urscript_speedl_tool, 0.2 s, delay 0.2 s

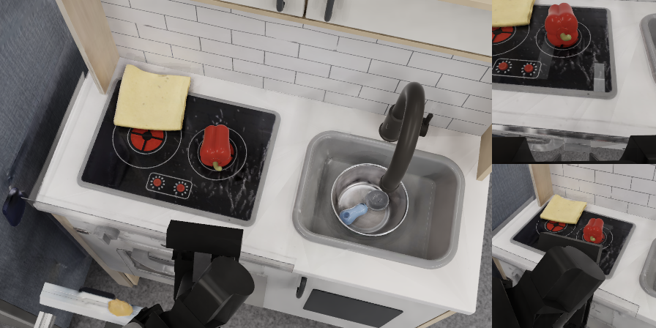R -52 890 194, 10 66 74, 99 1 -13, 33. Camera 937, 0 93 38, 100 0 0

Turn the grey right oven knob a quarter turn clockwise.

speedl(in_tool([-0.007, 0.009, 0.027, 0.00, 0.07, -0.01]), a=5)
rq_move(143)
